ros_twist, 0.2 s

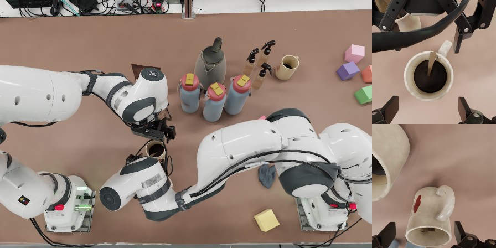R 124 165 105, 50 -17 -85, 29 96 -2, 86. L 204 145 112, -27 8 -96, 28 96 0, 85. Camera -89 8 1036, 36 2 -93, -1 -100 -2

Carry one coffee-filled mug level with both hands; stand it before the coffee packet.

right_twist: {linear: {x: 0.024, y: -0.007, z: -0.043}, angular: {x: 0.00, y: 0.00, z: 0.00}}
right_gripper: {position: 0.086}
left_twist: {linear: {x: -0.020, y: 0.006, z: -0.043}, angular: {x: 0.00, y: 0.00, z: 0.00}}
left_gripper: {position: 0.086}
